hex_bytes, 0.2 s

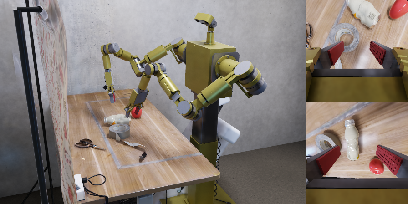R -264 709 1944, 15 96 -23, -2 23 97, 79. L -129 716 1741, -31 89 34, 73 0 68, 61. Camera 856, 0 34 94, 100 0 0

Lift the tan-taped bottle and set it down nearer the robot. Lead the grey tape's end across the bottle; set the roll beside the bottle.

7FD8057F980180081E01A8027FB7FB8008008003FF
